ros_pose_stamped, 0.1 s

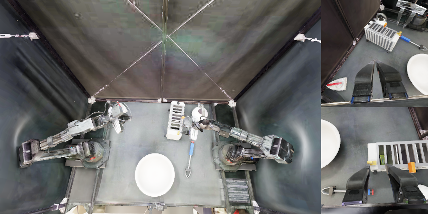R 132 -132 193, 10 66 -74, 99 -15 0, 34. L 158 186 322, 40 -72 -57, -88 -48 -1, 0. Camera -166 17 1135, 44 0 -90, 2 -100 1
right_pose: {position: {x: 0.1320, y: -0.1316, z: 0.1933}, orientation: {x: -0.707, y: -0.608, z: -0.273, w: 0.235}}
right_gripper: {position: 0.0339}
left_pose: {position: {x: 0.1585, y: 0.1859, z: 0.3217}, orientation: {x: 0.760, y: -0.454, z: 0.403, w: 0.234}}
left_gripper: {position: 0.0000}

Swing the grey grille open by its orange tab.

right_pose: {position: {x: 0.1611, y: -0.1398, z: 0.2000}, orientation: {x: -0.696, y: -0.598, z: -0.296, w: 0.264}}
right_gripper: {position: 0.0336}
left_pose: {position: {x: 0.1585, y: 0.1859, z: 0.3217}, orientation: {x: 0.760, y: -0.454, z: 0.402, w: 0.233}}
